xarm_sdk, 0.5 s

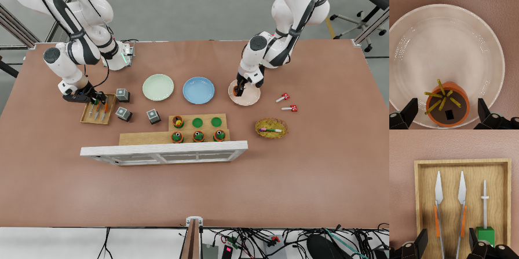R 340 -561 66, 8 -1 -100, -9 -100 0, 62. L 255 276 53, 0 -1 -100, 98 -21 0, 86. Camera 823 26 935, -33 -2 -94, 0 100 -2
right.set_servo_cartesian([339.9, -561.3, 65.6, -180.0, -4.5, -5.1])
right.set_gripper_position(597)
left.set_servo_cartesian([255.1, 276.4, 52.5, 179.8, 0.3, 78.2])
left.set_gripper_position(829)

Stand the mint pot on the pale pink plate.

right.set_servo_cartesian([340.0, -561.3, 65.7, -180.0, -4.5, -5.1])
left.set_servo_cartesian([253.7, 277.7, 51.9, 180.0, 0.0, 78.2])
left.set_gripper_position(831)
